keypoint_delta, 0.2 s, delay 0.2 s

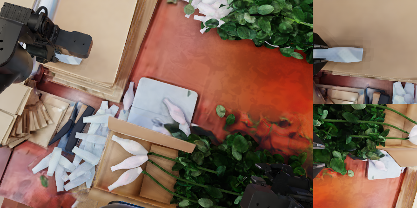R 230 789 5, -26 87 42, 30 -34 89, 24. L -270 889 316, 0 100 1, -27 1 -96, 14. Camera 1002, 0 98 20, 100 0 0

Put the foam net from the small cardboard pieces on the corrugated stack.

R500500500 L500501501496501488503501511
